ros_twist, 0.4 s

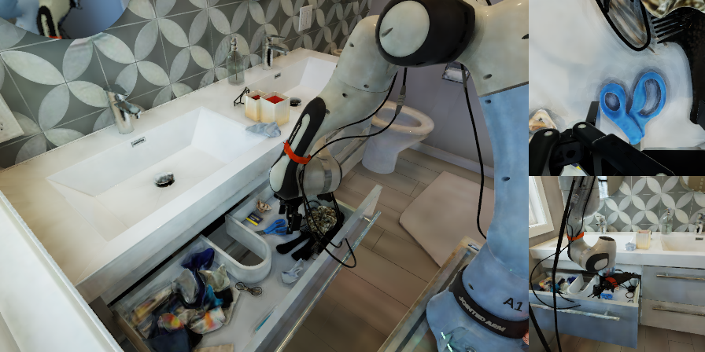R 504 22 -226, 7 15 -99, -88 48 1, 84. Camera 61 494 517, 58 -50 -64, -65 -76 0

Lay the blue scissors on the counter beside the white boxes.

twist: {linear: {x: 0.000, y: 0.000, z: 0.000}, angular: {x: 0.00, y: 0.00, z: 0.00}}
gripper: {position: 0.084}
